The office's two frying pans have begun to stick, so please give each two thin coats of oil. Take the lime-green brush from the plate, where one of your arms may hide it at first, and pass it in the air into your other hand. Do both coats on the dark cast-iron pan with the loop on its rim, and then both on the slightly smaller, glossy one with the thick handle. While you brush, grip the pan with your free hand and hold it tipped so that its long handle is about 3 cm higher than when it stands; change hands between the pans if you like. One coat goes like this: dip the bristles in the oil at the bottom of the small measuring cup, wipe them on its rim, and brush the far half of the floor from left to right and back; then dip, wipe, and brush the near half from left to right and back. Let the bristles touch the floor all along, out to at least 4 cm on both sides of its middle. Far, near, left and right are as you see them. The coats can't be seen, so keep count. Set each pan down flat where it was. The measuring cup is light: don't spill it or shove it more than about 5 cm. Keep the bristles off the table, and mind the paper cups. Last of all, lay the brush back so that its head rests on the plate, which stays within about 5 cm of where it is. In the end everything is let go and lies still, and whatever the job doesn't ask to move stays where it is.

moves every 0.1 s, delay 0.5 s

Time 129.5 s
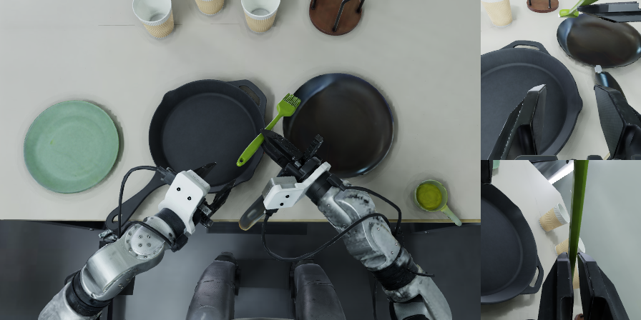C578 R500680297430510571533417544006e560685229 L485684284560539570577495437038e428679223

R496508509505502495496 L496499503
R496506509505502496496 L496500502
R496506510506502495496 L496500502
R497505507504502496496 L497500502
R498505506504502497496 L498499501
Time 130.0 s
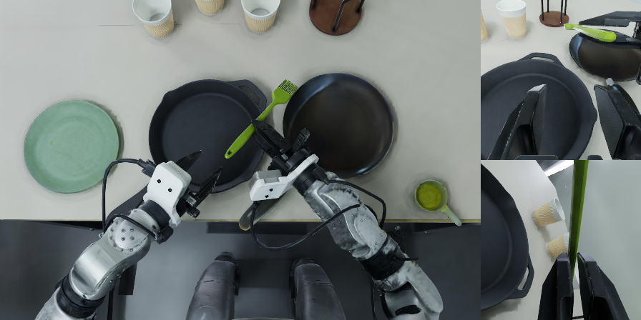C578 R496683303433509574525409534006e557685233 L481682287560534572578494438038e427678221

R497503507504502497496 Le497495500
R497504508504502496496
R497503507503501497496
R499503506503501498496 L502502498
R500502504 L501502499
